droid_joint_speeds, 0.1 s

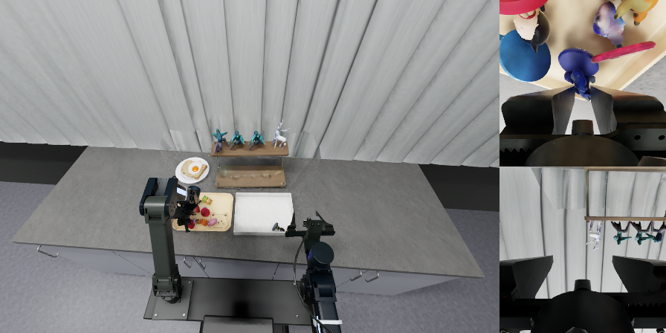R joints 1 4 3 -3 -1 0, 244 -236 276, 100 3 -6, -3 100 -1, 84. L joints -1 123 60 -28 -30 -115, 317 329 30, -6 50 -87, -92 -36 -15, 17. Camera -107 -34 987, 63 2 -77, 2 -100 0

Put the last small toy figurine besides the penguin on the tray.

[0.00, 0.00, 0.00, 0.00, 0.00, 0.00, 0.00, 0.00, 0.00, -0.01, 0.01, -0.01, 0.00, 0.63]
